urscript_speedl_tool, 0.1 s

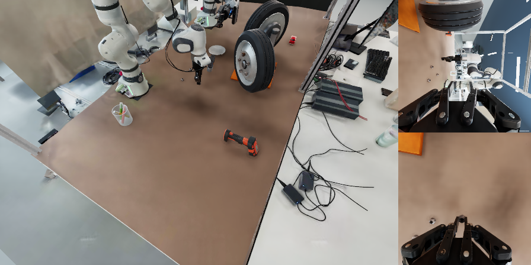R -18 800 948, 0 100 0, -21 0 -98, 20. L 108 601 1330, -47 0 -88, 1 -100 0, 46. Camera 863, -2 83 56, 100 2 0

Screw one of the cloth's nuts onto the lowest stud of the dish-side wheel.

speedl(in_tool([0.001, 0.000, 0.004, 0.00, 0.00, 0.00]), a=5) # right
rq_move(254) # right
speedl(in_tool([0.000, 0.000, 0.000, 0.00, 0.00, 0.00]), a=5) # left
rq_move(121) # left
